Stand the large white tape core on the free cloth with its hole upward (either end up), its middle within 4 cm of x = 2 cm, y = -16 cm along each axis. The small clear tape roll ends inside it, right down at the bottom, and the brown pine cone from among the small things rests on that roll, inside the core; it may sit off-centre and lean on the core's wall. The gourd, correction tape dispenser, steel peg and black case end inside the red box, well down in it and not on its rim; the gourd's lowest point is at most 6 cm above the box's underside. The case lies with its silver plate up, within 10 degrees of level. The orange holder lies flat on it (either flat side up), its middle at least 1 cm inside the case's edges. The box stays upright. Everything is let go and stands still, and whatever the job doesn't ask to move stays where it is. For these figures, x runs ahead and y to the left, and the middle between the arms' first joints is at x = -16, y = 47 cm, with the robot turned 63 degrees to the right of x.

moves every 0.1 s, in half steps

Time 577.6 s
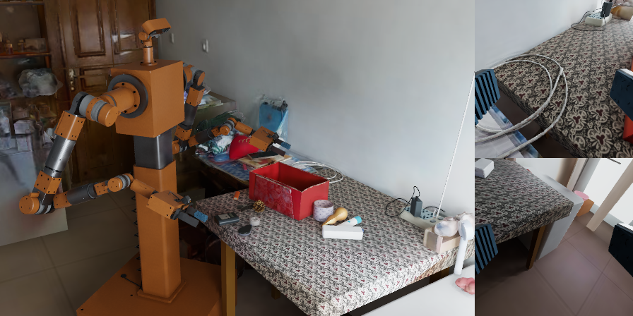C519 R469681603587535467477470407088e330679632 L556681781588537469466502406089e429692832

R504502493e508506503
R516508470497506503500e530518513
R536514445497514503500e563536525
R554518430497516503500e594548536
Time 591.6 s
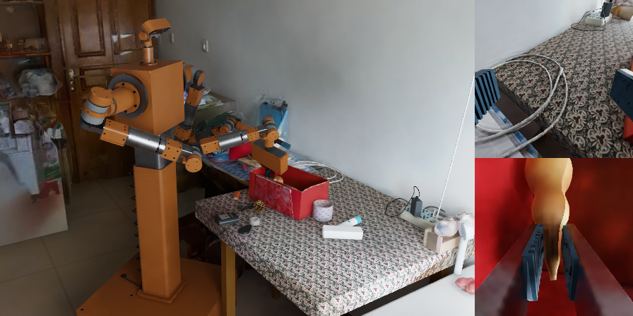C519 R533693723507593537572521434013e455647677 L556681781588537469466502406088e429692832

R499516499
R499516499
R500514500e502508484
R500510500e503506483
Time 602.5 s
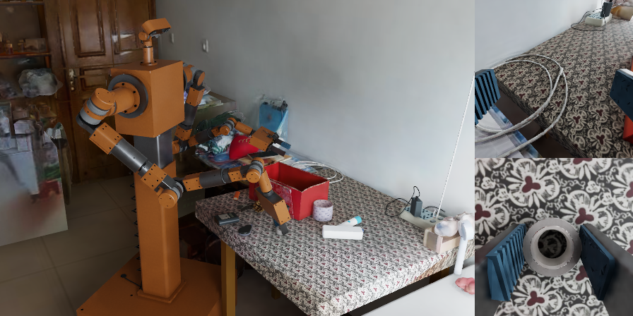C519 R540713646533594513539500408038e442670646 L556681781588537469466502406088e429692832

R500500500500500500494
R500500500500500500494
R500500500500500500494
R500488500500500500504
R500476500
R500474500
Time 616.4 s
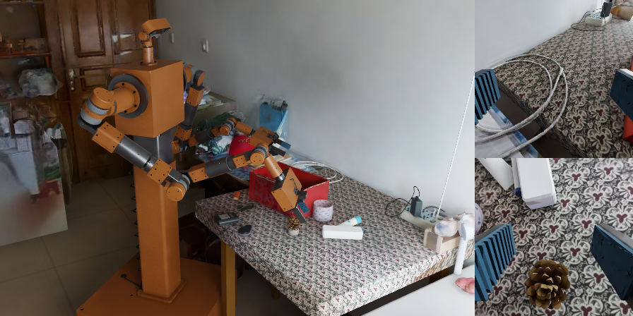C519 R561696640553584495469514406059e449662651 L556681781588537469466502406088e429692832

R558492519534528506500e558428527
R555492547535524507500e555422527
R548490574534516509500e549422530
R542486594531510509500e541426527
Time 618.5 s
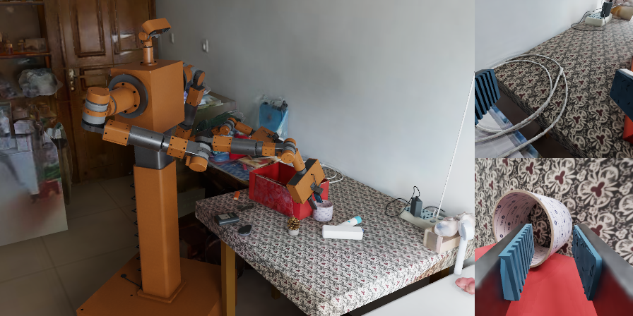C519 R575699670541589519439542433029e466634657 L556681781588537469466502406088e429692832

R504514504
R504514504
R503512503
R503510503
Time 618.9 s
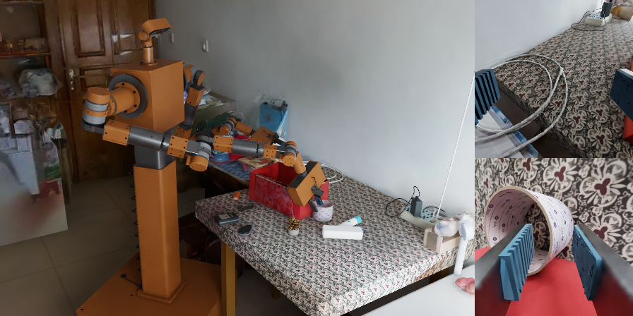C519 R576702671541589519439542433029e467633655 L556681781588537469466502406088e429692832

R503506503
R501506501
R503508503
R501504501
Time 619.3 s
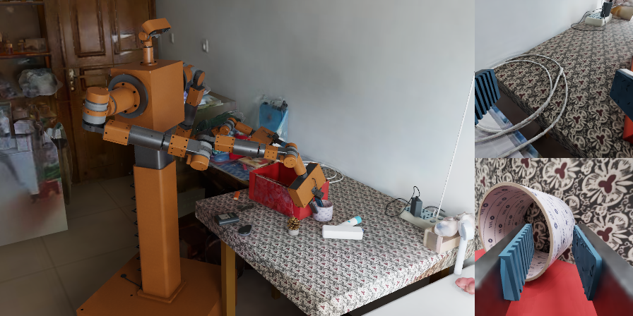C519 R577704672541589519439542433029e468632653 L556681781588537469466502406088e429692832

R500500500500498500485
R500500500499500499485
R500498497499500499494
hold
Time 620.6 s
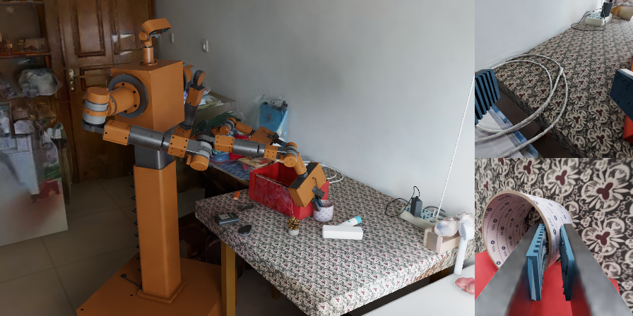C519 R577703671542589519440543433009e468632654 L556681781588537469466502406088e429692832

hold
hold
hold
hold
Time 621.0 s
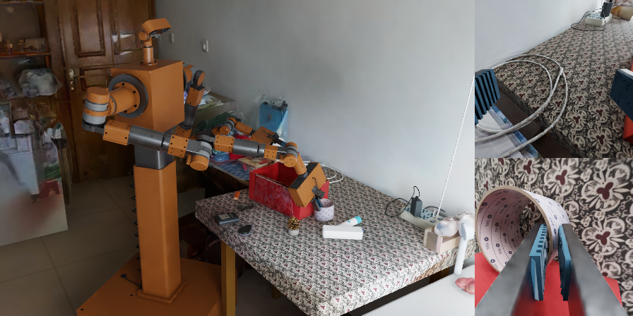C519 R577703671542589519440543433008e468632654 L556681781588537469466502406088e429692832

R500500500500500500492
R500500500500500500492
R500500500500500500494
R500500500500500500494
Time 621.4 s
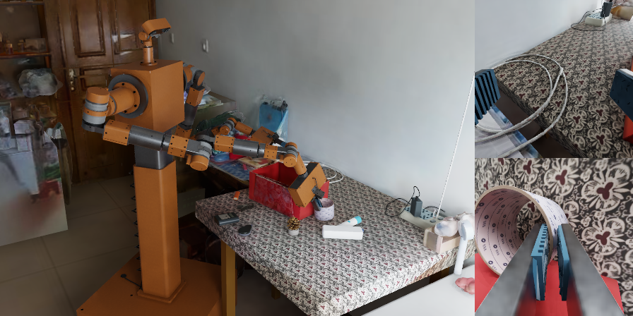C519 R577703671542589519440543433007e468632654 L556681781588537469466502406088e429692832

R500500500500500500494
R501488501
R500476500
R500474500
R501486501
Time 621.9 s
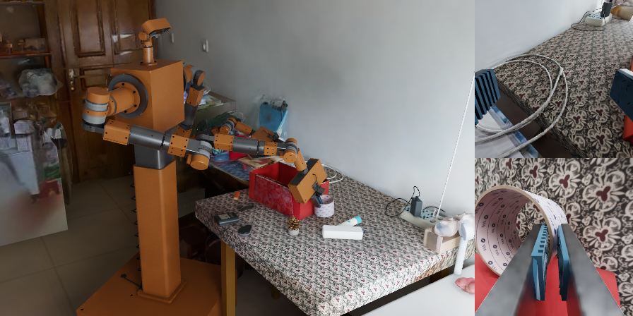C519 R577699671542589519440542433007e468632655 L556681781588537469466502406088e429692832

hold
hold
hold
R497498489501502501494e500502494
R490494456500504503494e497510489
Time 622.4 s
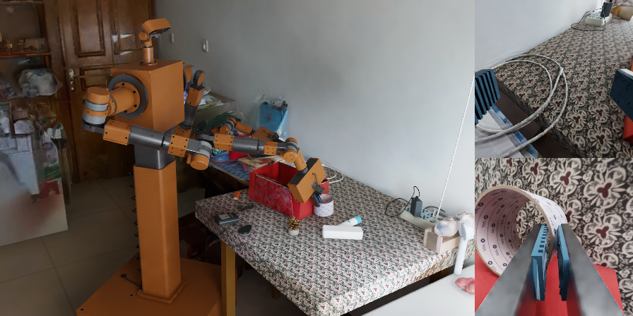C519 R576698669541589519439542433007e467633655 L556681781588537469466502406088e429692832

R479486419497504506494e494522480
R468474397496504507494e490530470
R457462391496502504494e485538465
R446452402494498503494e481546460
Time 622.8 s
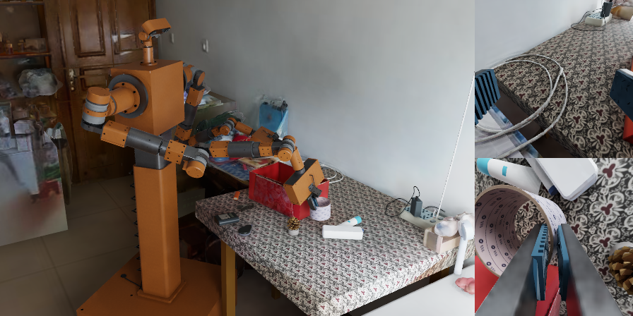C519 R568691649537591517436538433006e465639649 L556681781588537469466502406088e429692832

R436448420493492501494e479544459
R428448441493484501494e478542460
R425456464491480503495e476538462
R429464482491480503495e479534467
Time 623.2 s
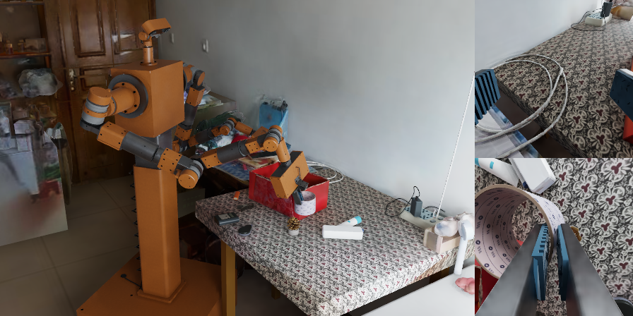C519 R552680639533593517445533423006e461648641 L556681781588537469466502406088e429692832

R443474494493484501495e482526476
R466486497494490500495e489518486
R487496498e496506496
hold
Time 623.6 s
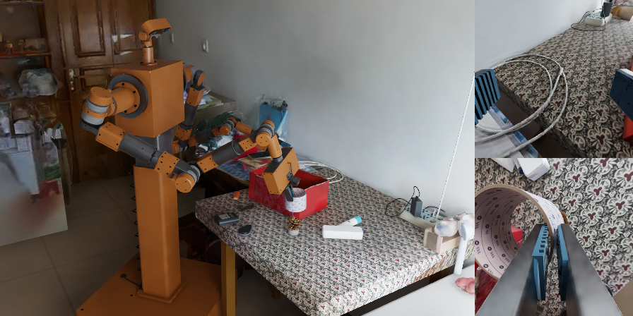C519 R546678638531594516450531419006e458651638 L556681781588537469466502406088e429692832

hold
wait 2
R499512499
R499524499497500503495
R497528497
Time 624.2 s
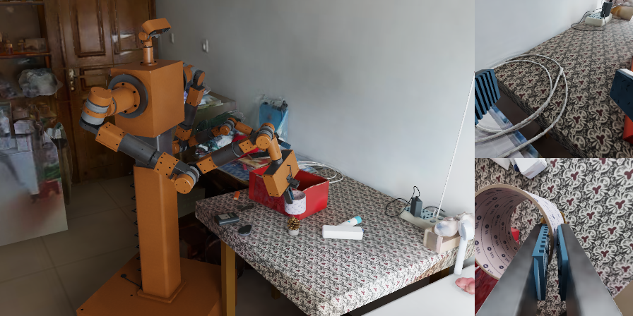C519 R546680638531594515450530419006e458652638 L556681781588537469466502406088e429692832

R499528499496500501495
R499530499
R499520499497500503495
R497520497
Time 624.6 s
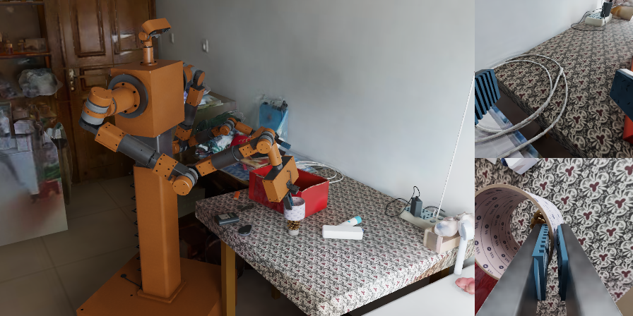C519 R545686638529595513449527418006e456654639 L556681781588537469466502406088e429692832

R499524499496500501495
R499528499
R497528497497500503495
R497528497
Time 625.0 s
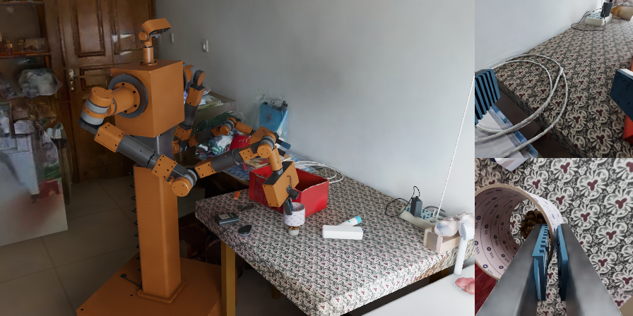C519 R545691637528595510449524417006e455656639 L556681781588537469466502406088e429692832

R499518499497500503495
R499518499
R499522499497500500495
R499522499496500501495
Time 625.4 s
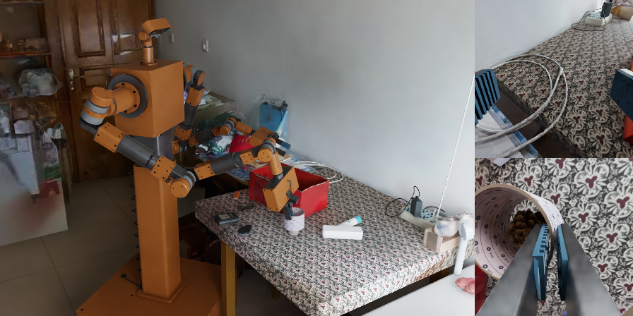C519 R545696637527596508449521417006e454657639 L556681781588537469466502406088e429692832

R499520499
R499518499
R499516499499500501495e498502513
R499516499e500500514
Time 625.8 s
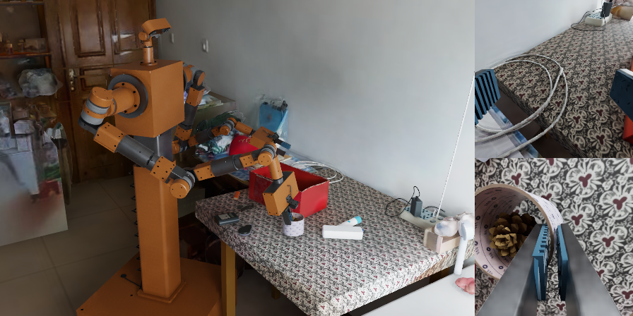C519 R545700636526596506448519417006e453658640 L556681781588537469466502406088e429692832

R500512503499500501495
R500508500
R500506500
R500508500
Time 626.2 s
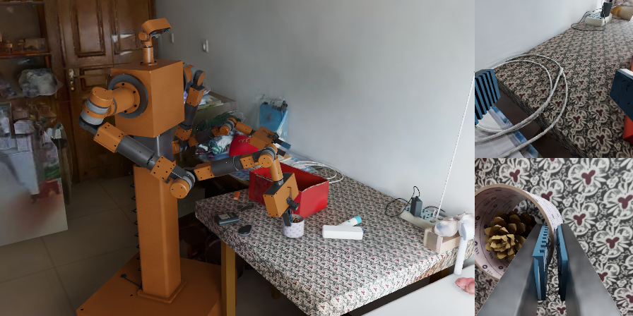C519 R545702636526597506448519416006e453658641 L556681781588537469466502406088e429692832

R497506497500500500514
R497502497500500500509
R499492496
R497484497
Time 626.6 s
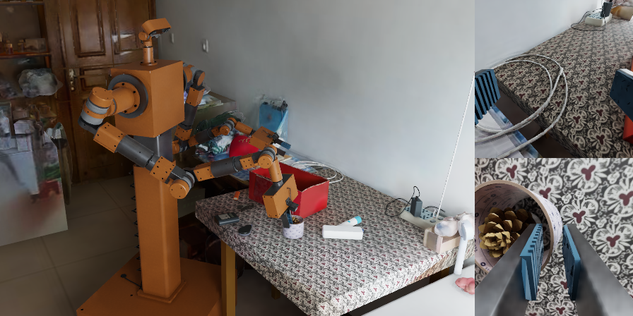C519 R544702636525597506448518416014e453658641 L556681781588537469466502406088e429692832

R499480496500500500507
R499478496500500500507
R500486497
hold
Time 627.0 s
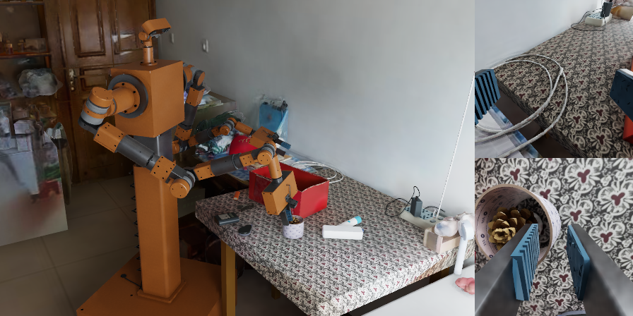C519 R543699636525597506448518416021e454657640 L556681781588537469466502406088e429692832

hold
hold
R517474455493500493500e507490479
R549412350479496479500e520462432
R561360280469494471500e526440401
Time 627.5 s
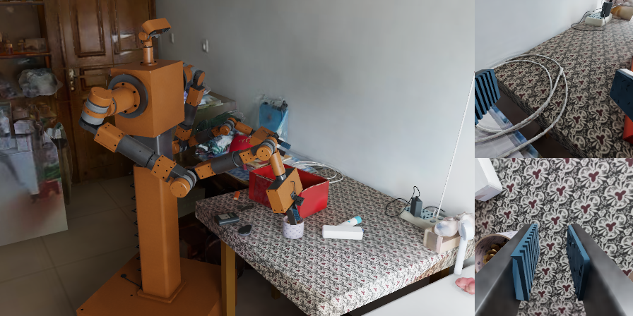C519 R548691622531595500452516414021e455655634 L556681781588537469466502406088e429692832

R540376321475498477500e520446418
R512444424489502491500e507476465
R502490487
hold
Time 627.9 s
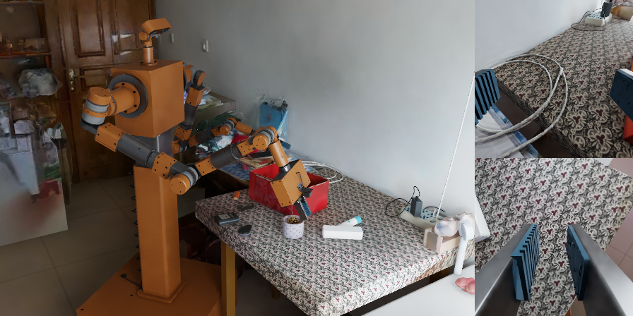C519 R554674598541590488453510412021e458647624 L556681781588537469466502406088e429692832

hold
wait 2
L504500504e504502496
L514498517503496503500e516504482
L525494534508492506500e533508465
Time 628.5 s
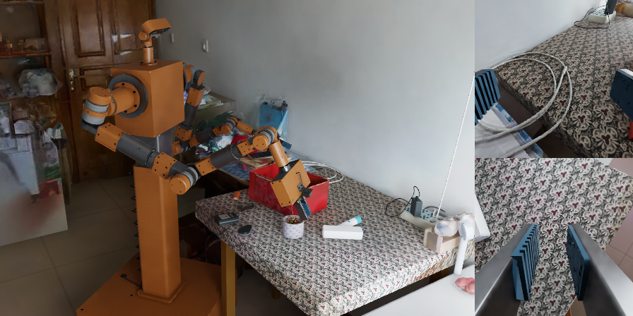C519 R554674598541590488453510412021e458647624 L558682784587540472468503405088e431692829

L532488541510494510500e547510451
L531486540508496511500e560508438
L527478533507498513500e566506427
L515480521506506514500e574500419
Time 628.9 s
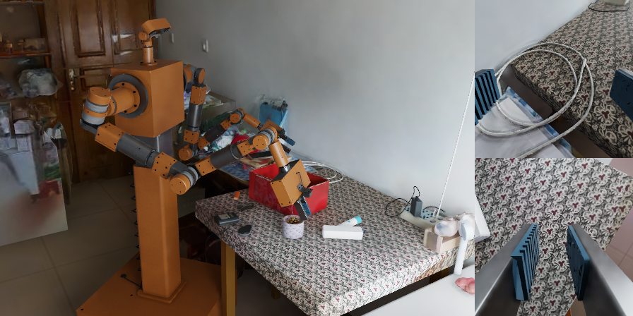C519 R554674598541590488453510412021e458647624 L563681792582552476468507406088e444693816

L507472504503514511500e576492417
L496472487501518513500e577486416
L487466473500524508500e576480417
L480462463497528503500e567474423
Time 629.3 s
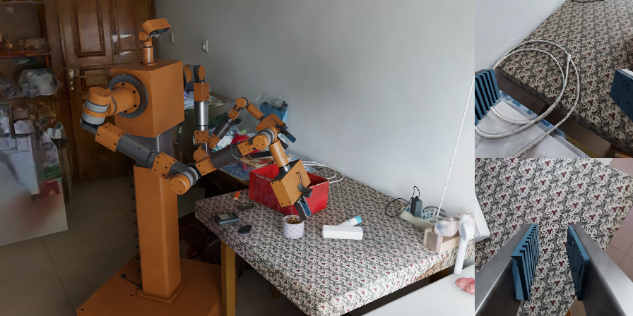C519 R554674598541590488453510412021e458647624 L561675788572559463452504413088e458690799

L478462460496528501500e559472431
L478466463497526500500e551474444
L483472472499520496500e536478459
L490482482499512496500e519486476
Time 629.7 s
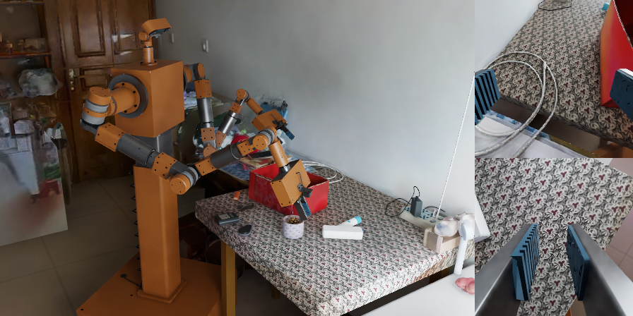C519 R554674598541590488453510412021e458647624 L556669781564558450437503423088e467686788

L496492493e509494492
hold
hold
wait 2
L503502492500504500500e504498499
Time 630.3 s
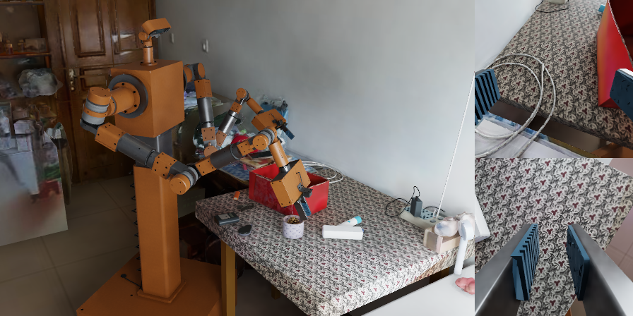C519 R554674598541590488453510412021e458647624 L556668780564557449436504424088e468685787

L506504466501510501500e509496494
L508506431500520503500e511494489
L506506395500532503500e516490482
L504508367504540501500e520486475
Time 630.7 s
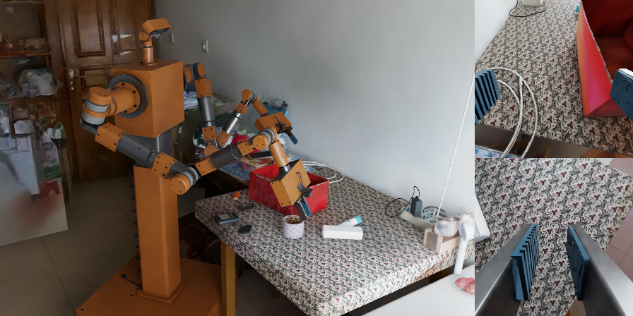C519 R554674598541590488453510412021e458647624 L557670762552559439422503437088e471683784

L493508342504548501500e521482470
L476508322506554500500e524478465
L458508309509560497500e526474461
L434508301511564497500e530470459
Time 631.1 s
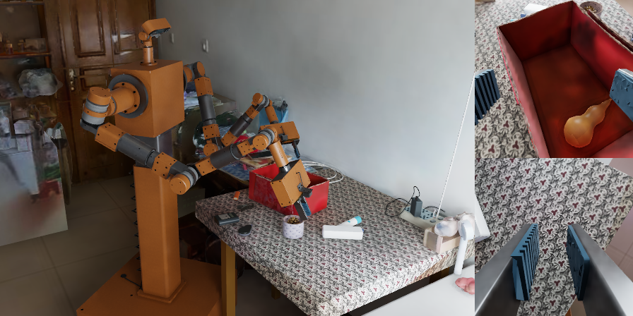C519 R554674598541590488453510412021e458647624 L550672722522563426403506476088e476678776

L414512304516566496500e530466456
L395518317518568493500e527464454
L380526335521568490500e526460452
L371534358524566487500e523460452
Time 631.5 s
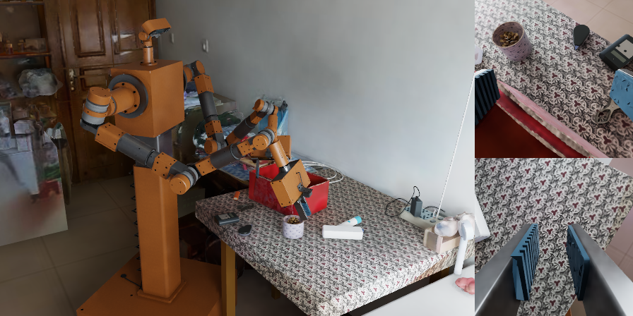C519 R554674598541590488453510412021e458647624 L526678684489574434405511529088e482670766

L368544383527564485500e522458453
L375552410527560482500e517456455
L387560437528556480500e514456455
L404564462531550480500e513456459
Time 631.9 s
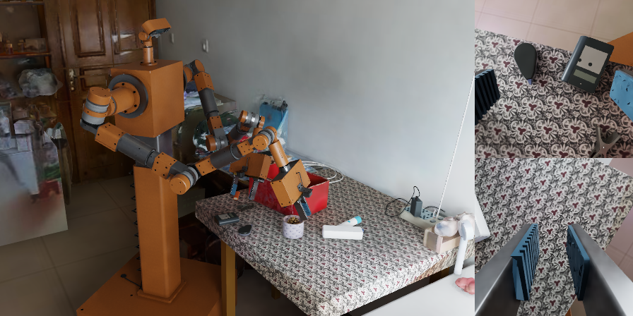C519 R554674598541590488453510412021e458647624 L499690666475588460430511570088e486661757

L425562481530544479500e510458462
L445560495527538479500e506462466
L463554505526530480500e504466470
L480546511521524482500e503470475
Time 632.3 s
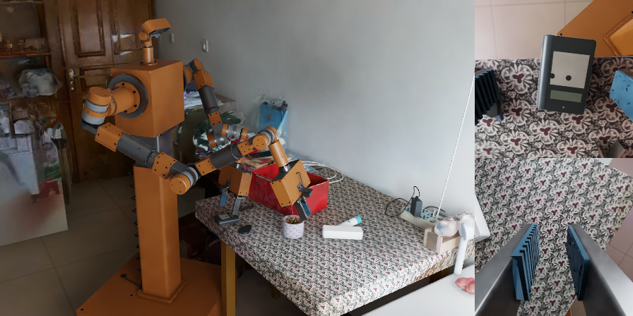C519 R554674598541590488453510412021e458647624 L489703666482597486452504588088e487654750

L490536510517520486500e500476480
L496524510513514490500e500482483
L500512506507508493500e500490492
L500504503e500496497
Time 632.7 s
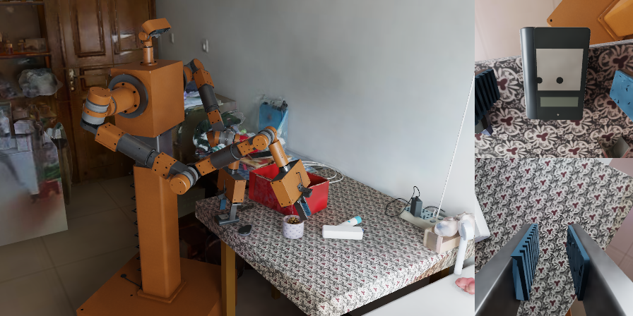C519 R554674598541590488453510412021e458647624 L488707667487599495461500592088e487650747

hold
hold
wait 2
L500508497500500500494
L499514496500500500494
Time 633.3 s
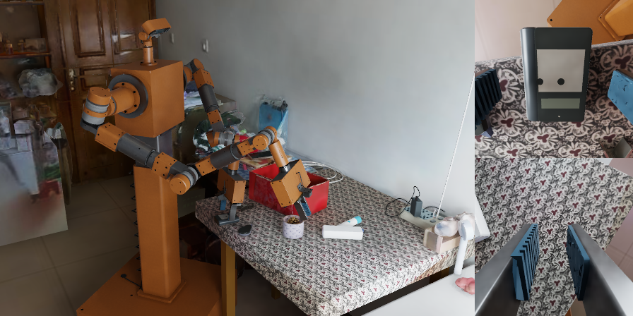C519 R554674598541590488453510412021e458647624 L488708667487599495461500592084e487650747

L499516499
L500514500e480514497
L500514500e477514497
L493514499
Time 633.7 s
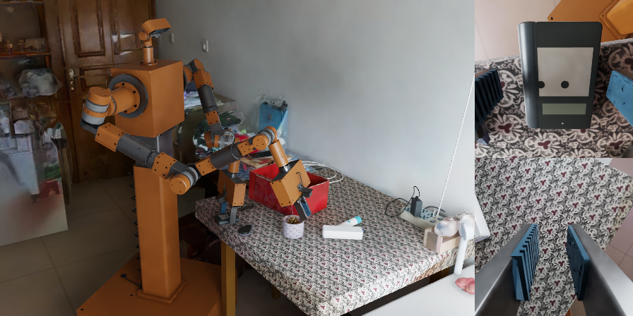C519 R554674598541590488453510412021e458647624 L488711667488599495461500592083e484652746

L497510500
L500508500
L500508500
L500506500
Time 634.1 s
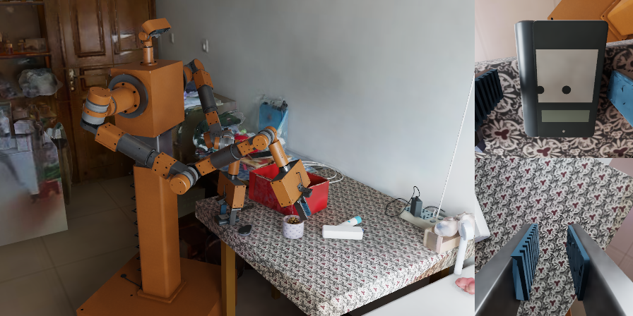C519 R554674598541590488453510412021e458647624 L488712666488599495461500592083e484652746

L500502500500500500468e487506498
L499500501500500500468e487506498
L497500500500500500479
L500500500500500500491
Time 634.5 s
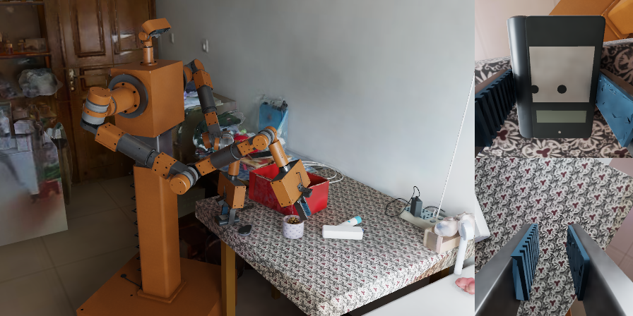C519 R554674598541590488453510412021e458647624 L488713667488599495461500592058e482653746

L500500500500500500494
L500500500500500500494
L500500500500500500494
L500488500500500500504
L500476500
Re499502501 L499486499e508494500
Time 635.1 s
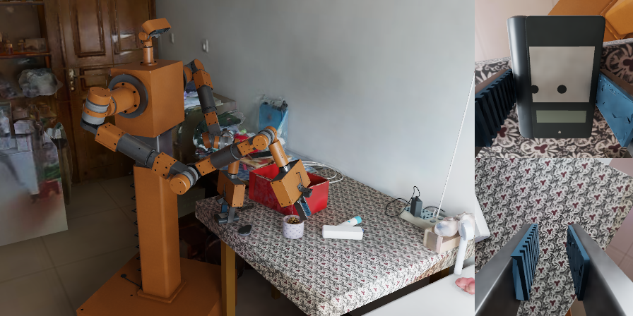C519 R554674598541590488453510412021e458647624 L487711667487599496461499592058e482653746

L499486499
L501488499
L501496499
hold
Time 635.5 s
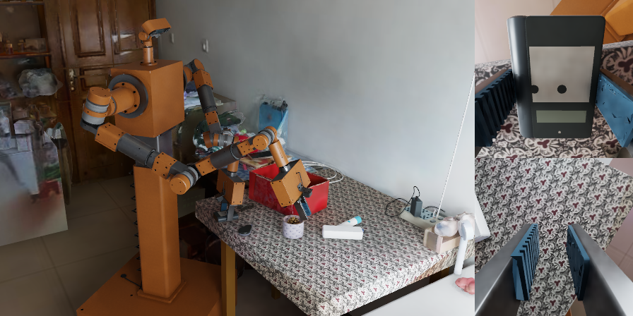C519 R554674598541590488453510412021e458647624 L487709667488599495461500592058e484651746

hold
L520490506500496500500e507496501
L568460520503490497500e530480504
L621420538506484494500e555454505
L657378554506478494500e573434506
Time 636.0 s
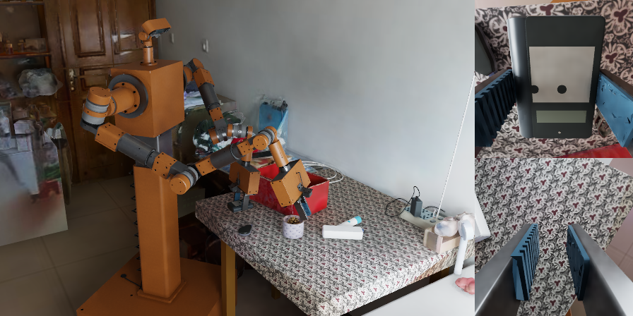C519 R554674598541590488453510412021e458647624 L505697673490599498452497588058e492645747

L668344568506474494500e581416511
L659324576501472496500e579406512
L637318579497476497500e571404518
L603332573494480497500e558410516
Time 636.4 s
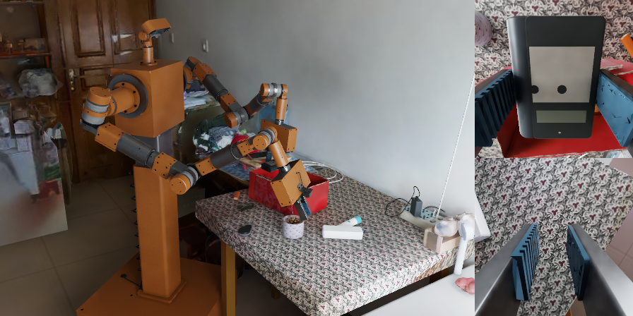C519 R554674598541590488453510412021e458647624 L536660690492600497437497577058e507627749

L570366560493484499500e541428513
L539418537496492499500e523454509
L514468511e508478503
L503494500
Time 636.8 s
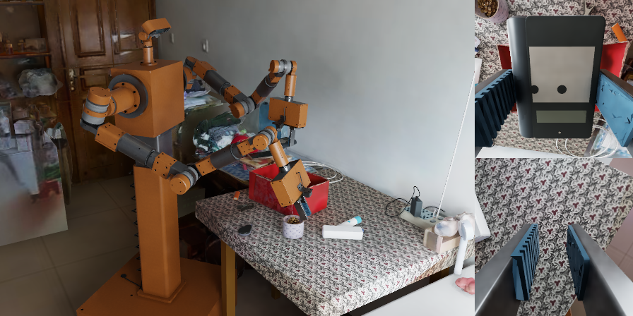C519 R554674598541590488453510412021e458647624 L544645697493600495432500574058e512618751

hold
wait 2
L510524499499496501500e501510504
L538586499496488504500e498540516
L565660509497482506500e496574527
